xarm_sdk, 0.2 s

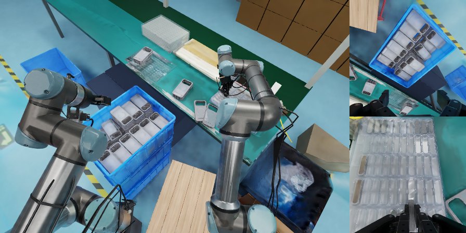R 745 -291 70, -23 -25 -94, -73 68 0, 13. L 373 356 420, 48 -2 -88, 2 100 -1, 88. Camera -82 48 1039, 55 0 -84, 3 -100 3
right.set_servo_cartesian([745.4, -291.0, 69.7, 179.9, -19.7, -132.9])
right.set_gripper_position(123)
left.set_servo_cartesian([372.6, 356.1, 420.5, -179.3, 28.9, 179.1])
left.set_gripper_position(849)

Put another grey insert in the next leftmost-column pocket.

right.set_servo_cartesian([749.7, -284.1, 66.7, 179.8, -19.8, -132.9])
right.set_gripper_position(117)
left.set_servo_cartesian([372.6, 356.2, 420.5, -179.3, 28.9, 179.1])
left.set_gripper_position(850)
